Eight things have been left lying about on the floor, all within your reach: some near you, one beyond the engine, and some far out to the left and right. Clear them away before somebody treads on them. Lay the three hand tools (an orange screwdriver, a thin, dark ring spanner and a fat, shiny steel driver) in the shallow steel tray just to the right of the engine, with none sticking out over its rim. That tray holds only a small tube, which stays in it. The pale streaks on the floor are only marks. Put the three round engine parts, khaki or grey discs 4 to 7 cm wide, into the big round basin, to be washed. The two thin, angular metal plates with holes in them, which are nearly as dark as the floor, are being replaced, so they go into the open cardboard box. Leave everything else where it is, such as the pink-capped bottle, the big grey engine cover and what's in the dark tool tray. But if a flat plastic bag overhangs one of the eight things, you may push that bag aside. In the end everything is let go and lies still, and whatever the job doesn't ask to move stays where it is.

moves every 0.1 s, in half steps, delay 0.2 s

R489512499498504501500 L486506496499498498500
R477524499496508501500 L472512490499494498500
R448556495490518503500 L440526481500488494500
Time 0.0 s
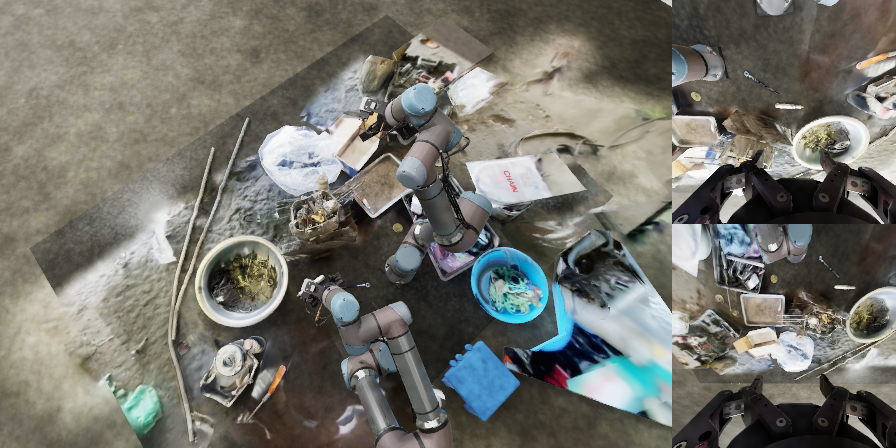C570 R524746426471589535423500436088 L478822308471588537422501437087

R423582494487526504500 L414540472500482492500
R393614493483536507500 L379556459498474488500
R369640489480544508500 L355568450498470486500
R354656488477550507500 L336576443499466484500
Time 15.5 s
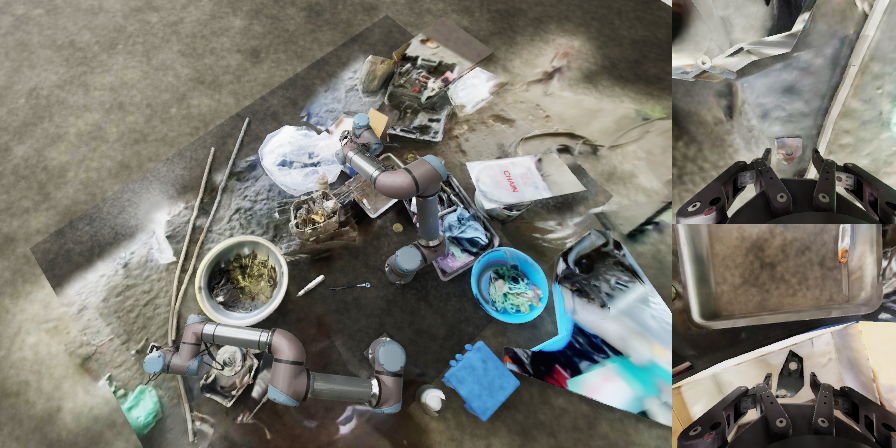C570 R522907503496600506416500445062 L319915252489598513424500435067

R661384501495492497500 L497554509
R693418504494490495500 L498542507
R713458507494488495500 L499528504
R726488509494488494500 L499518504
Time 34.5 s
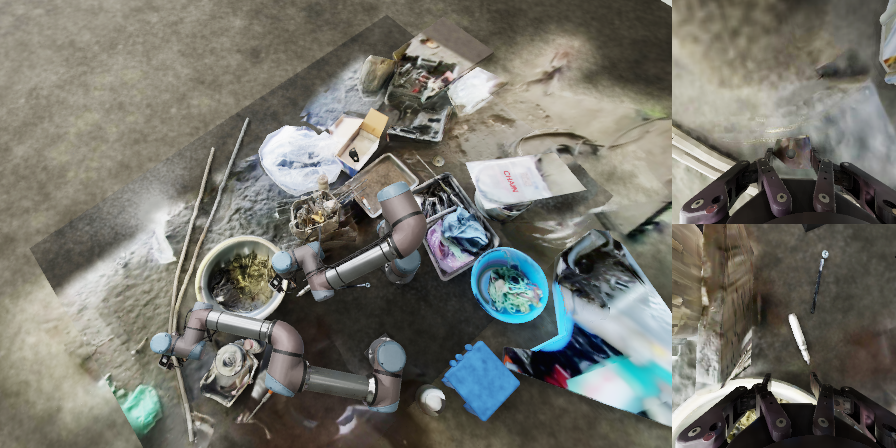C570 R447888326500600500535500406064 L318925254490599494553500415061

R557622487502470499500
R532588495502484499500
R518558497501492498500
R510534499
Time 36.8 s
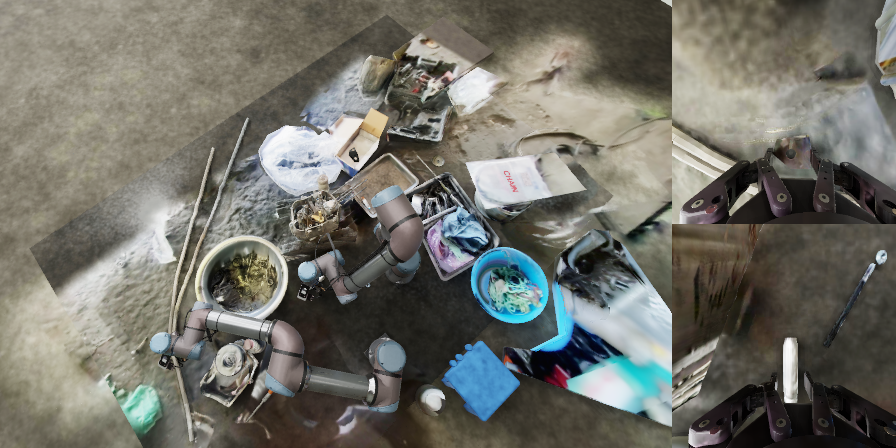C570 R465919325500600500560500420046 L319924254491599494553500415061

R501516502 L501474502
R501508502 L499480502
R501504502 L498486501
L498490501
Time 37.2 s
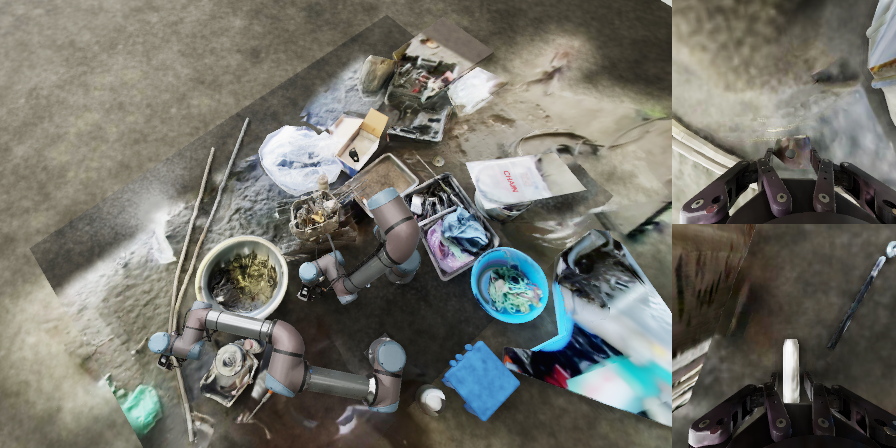C570 R466923326500600500560500420046 L319921255491599494553500415061

L498490501
L498492501
L500494500
hold
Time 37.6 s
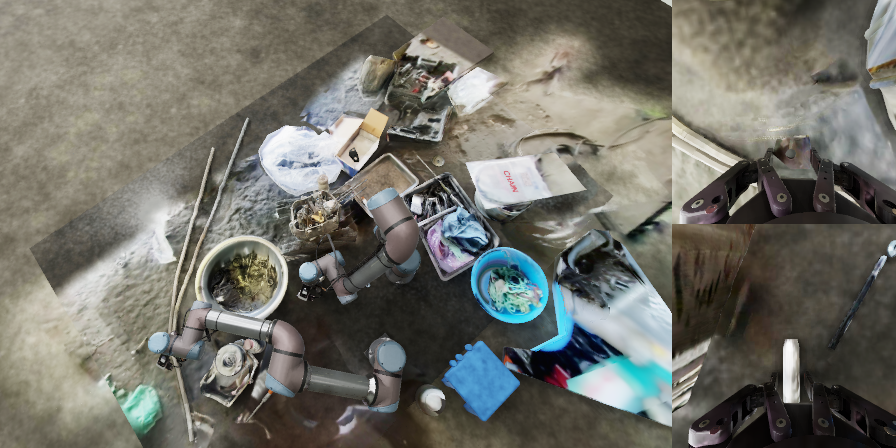C570 R466923326500600500560500420046 L319921255491599494553500415061

hold
hold
L500504500
hold
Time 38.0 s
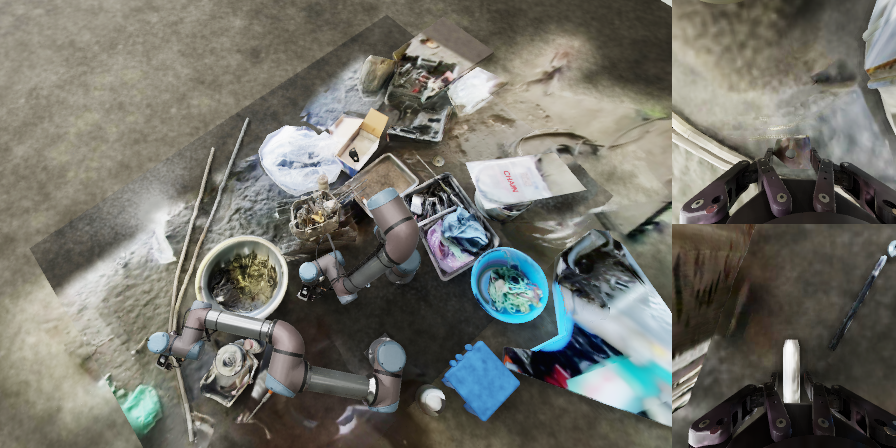C570 R466923326500600500560500420046 L319919255490599494553500415061

hold
hold
R500500500500500500488 L502488501
R500500500500500500488 L505474503
R500500500500500500483 L511450503
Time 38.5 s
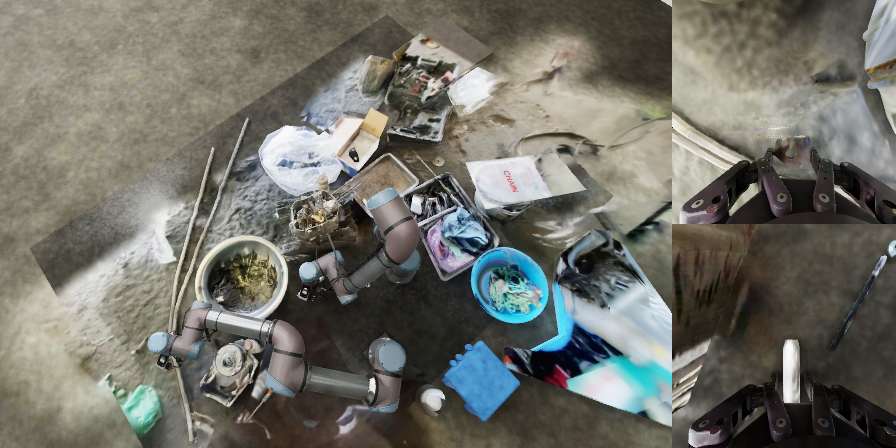C570 R466923326500600500560500420046 L319919255490599494553500415061

R500500500500500500483 L514426506
R500500500500500500488 L521408508
R500500500500500500490 L528404508
R500498500500500500488 L534408509
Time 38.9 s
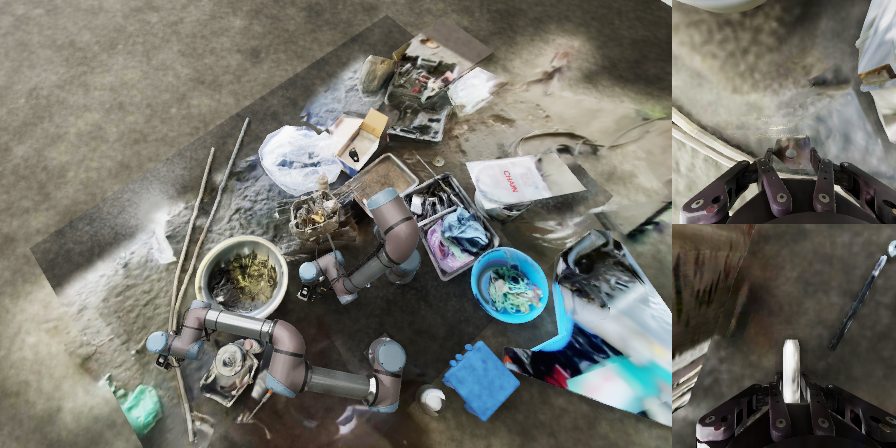C570 R466923326500600500560500420032 L320915255490599494553500415061

R500496500500500500489 L536412508
R500496500500500500491 L529434506
R500496500500500500491 L520456504
R499496498500500500491 L511474503
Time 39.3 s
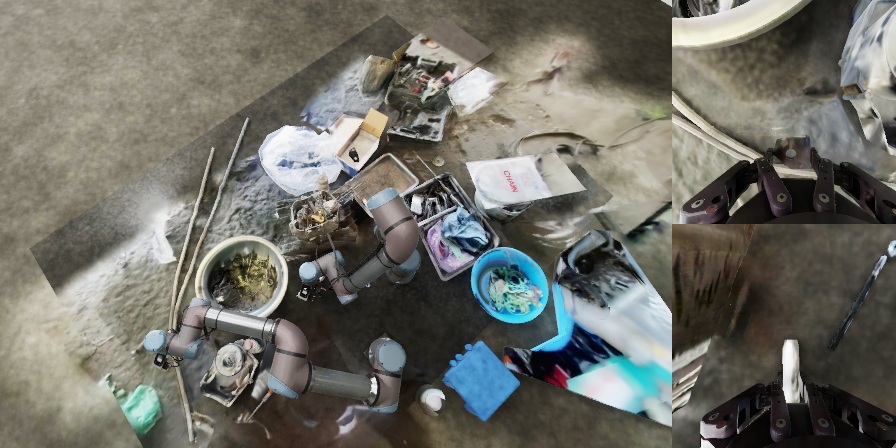C570 R466923326500600500560500420027 L323905256490599494553500415061

R498496499 L507486502
L504492501
L502494501
L502496499
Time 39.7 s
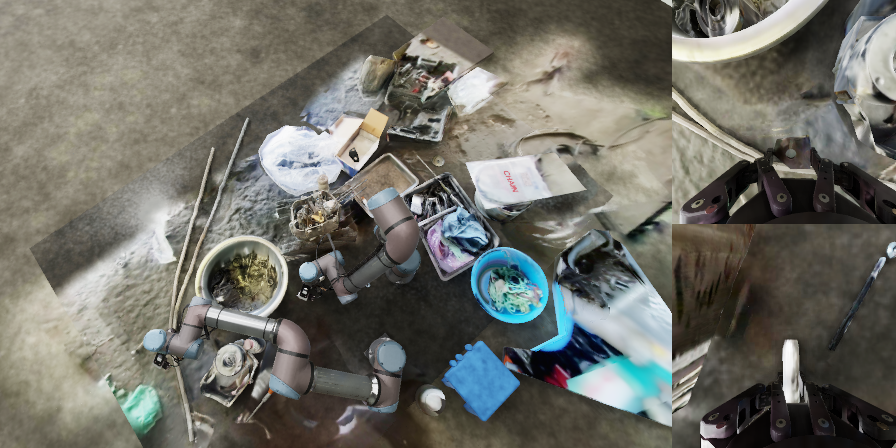C570 R466923326500600500560500420027 L325900256490599494553500415061

hold
hold
hold
hold
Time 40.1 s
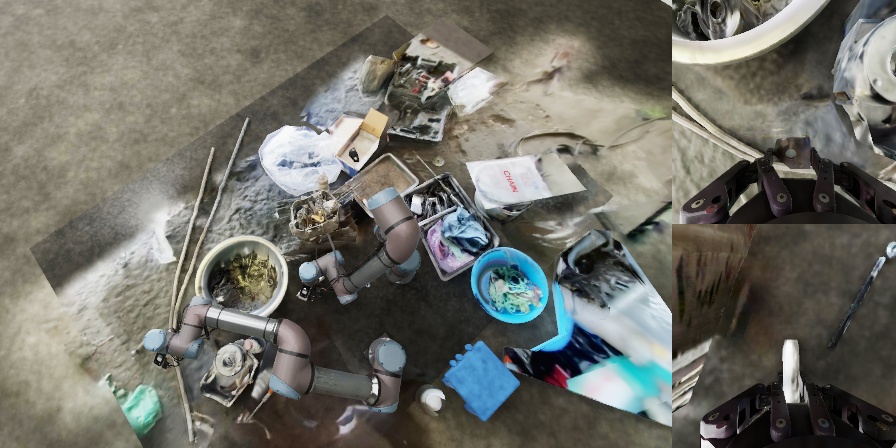C570 R466923326500600500560500420027 L325899257490599494553500415061

hold
R502478501 L509484503
R503452503 L520466504
R516406518 L545436509
R526368532 L567410515
R549344558 L596390519
R569330582 L618378523
R591336608 L640376527
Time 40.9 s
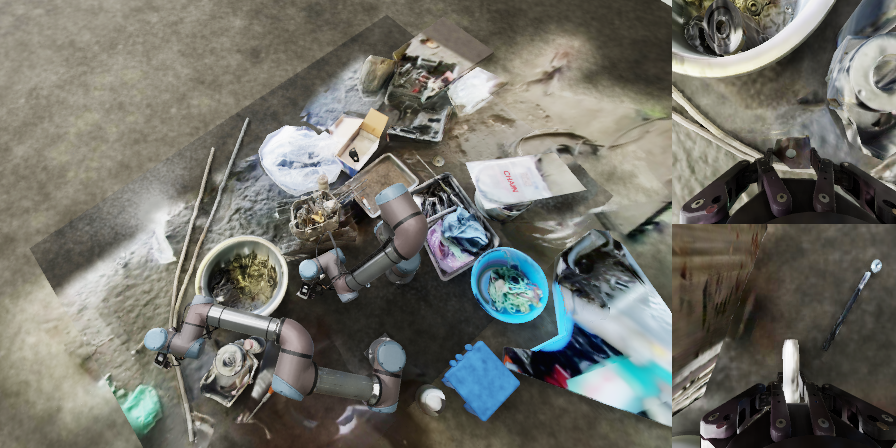C570 R467913327500600500560500420027 L330893257491599494553500415061

R607346626 L655380528
R621364643 L668390531
R630378655 L676400530
R639398663 L685414532
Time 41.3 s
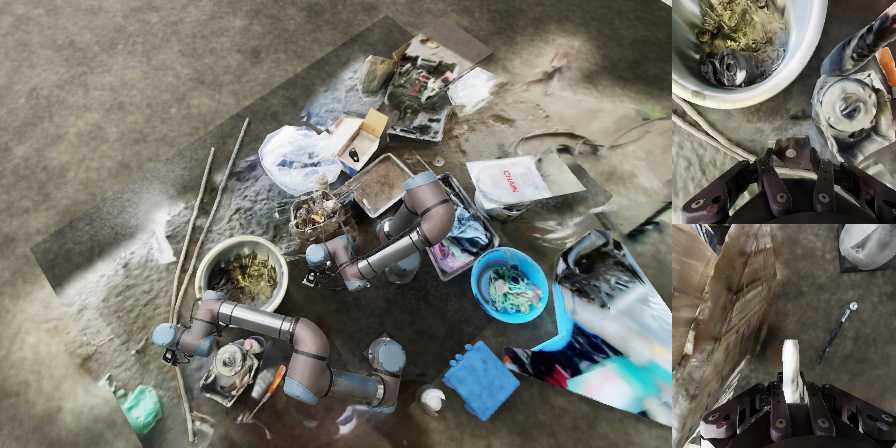C570 R476893339500600500560500420027 L346878260491599494553500415061

R645412667 L690426532
R650428672 L694442533
R653440675500498500490 L698456534
R656456676 L700468533
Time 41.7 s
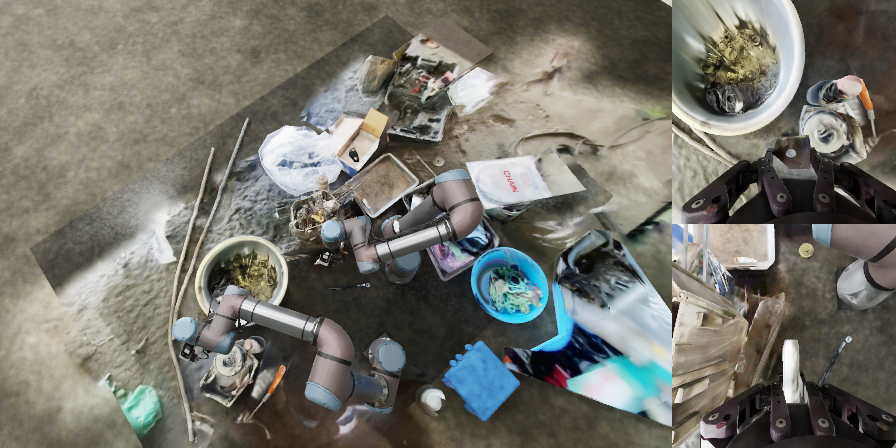C570 R492880358500600500560500420027 L367867264491599494553500415061

R656470678 L703478535
R658482678 L703498535
R658492678 L701514535
R660502677 L696542533
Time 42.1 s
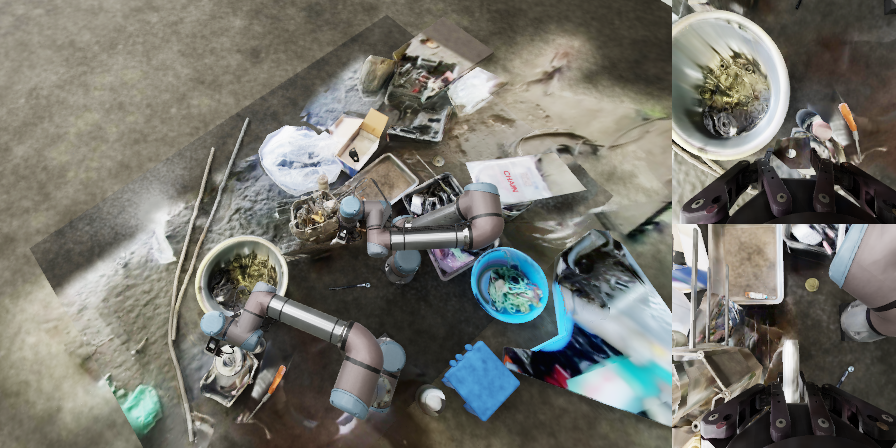C570 R510873380500600500560500420027 L391862269491599494553500415061

R660508677500498500490 L690564532
R658522678 L680588529
R656530678 L671606528
R654546677 L661624527
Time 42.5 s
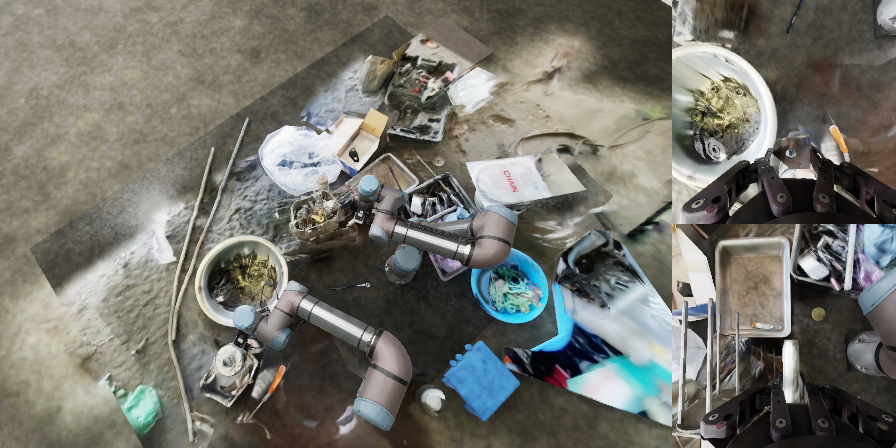C570 R528873401500600500561500420027 L415865273490599494553500415061

R651560676 L652636525
R648576672 L639650523
R645590669 L629660519
R639612661 L612672516
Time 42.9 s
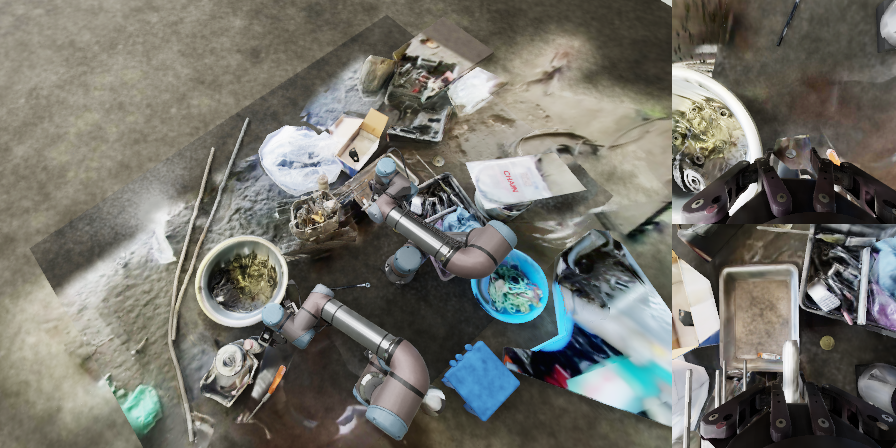C570 R546878423500600500561500421027 L435879276490599494553500415061

R630632653 L600680514
R613654631 L579676512
R596670611500498500490 L561670509
R572664580 L544642506
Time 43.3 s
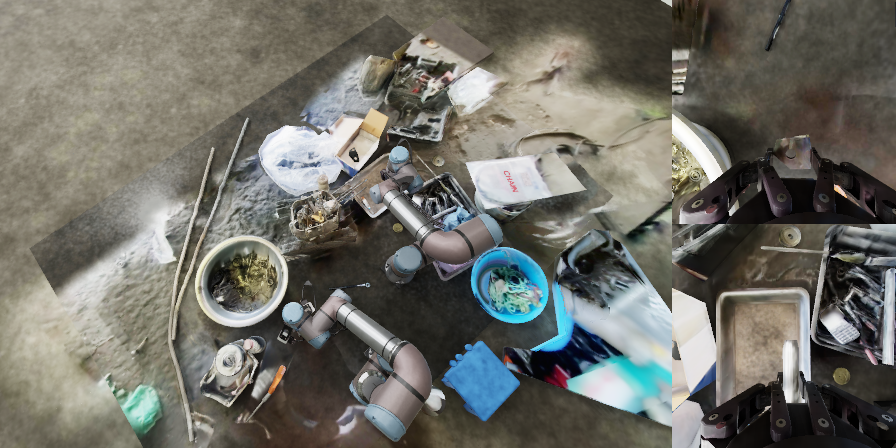C570 R562890442500600500561500421027 L449899279490599494553500415061

R552652553 L528618502
R532620530 L517588501
R519590515 L510566499
R511558507 L506542500
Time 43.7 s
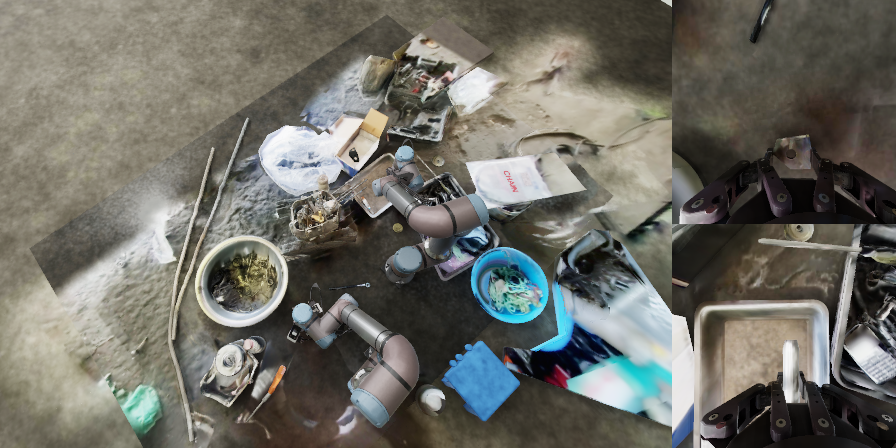C570 R572909454499600500562500421027 L454917280490599494553500415061

R505536503 L502526499
R502520501499500498514 L502514499500500500514
R502512499499500498512 L500508500499500498514
R502506499499500498512 L500504500499500498514
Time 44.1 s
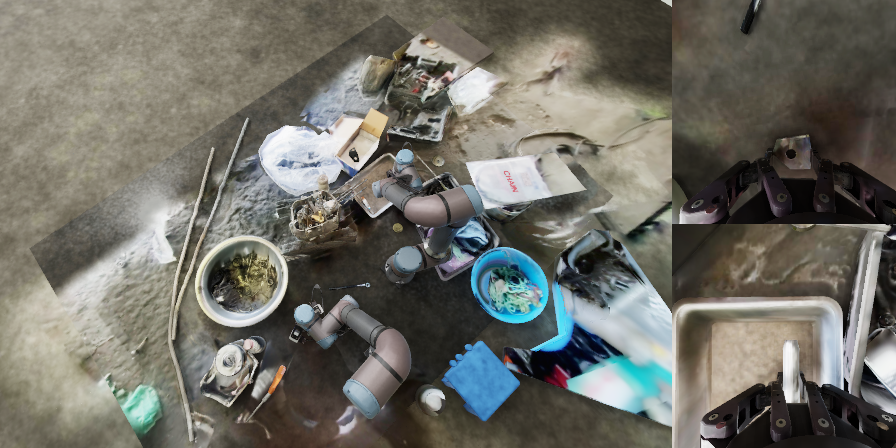C570 R573918455499600500562500421027 L455923280490599494553500415061

R501504498500500500512 L500504500500500500514
R501502498500500500506 L501502502500500500510
hold
hold
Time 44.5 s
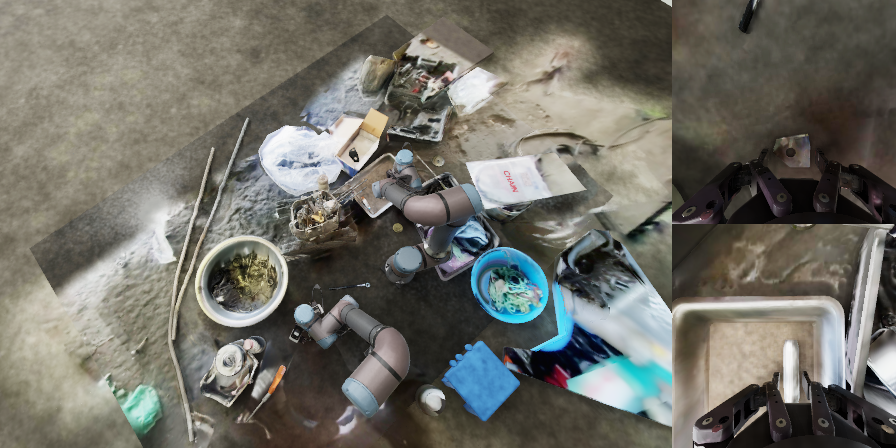C570 R573918455500600500562500421039 L456924279491599494553500415075

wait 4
R500482500 L498474494
R500466500 L497448489
R502436491 L484408461499498498500
R502410485 L471376433501496498500
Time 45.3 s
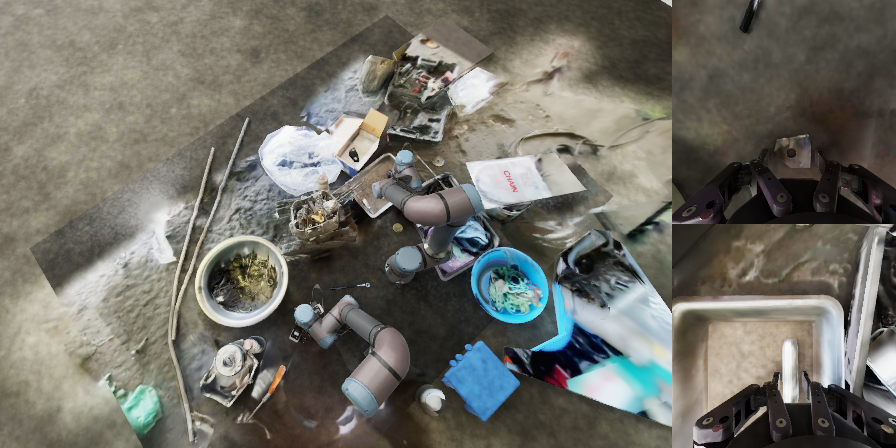C570 R573919455500600500562500421039 L456924280490599494553500415075

R504394463497498503500 L458360396503492497500
R506384444495498504500 L447354366503490497500
R509396412494496506506 L439362339505488496500
R513412385492496509506 L433370322505486496500
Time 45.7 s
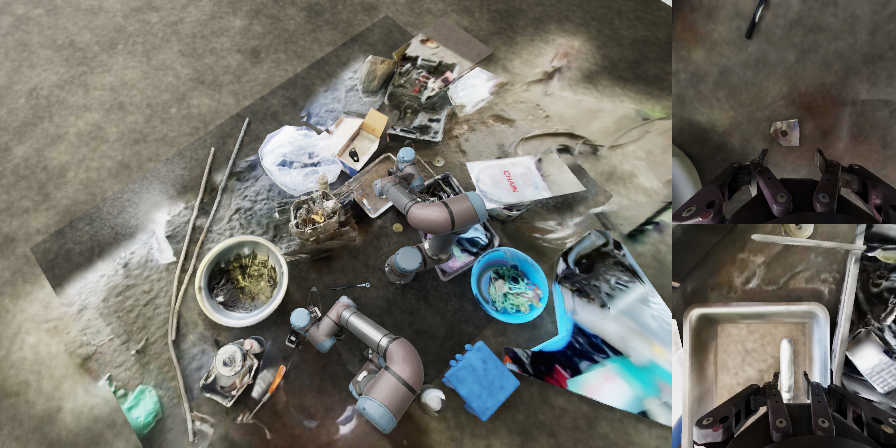C570 R574909453500600500562500421039 L453911273491599494554500416075

R518440359491494511510 L430376310505484494500
R520466339488494514510 L428382304505484494500
R519488329486492517514 L429384300506482494500
R518504323483492520513 L429386300506482494500
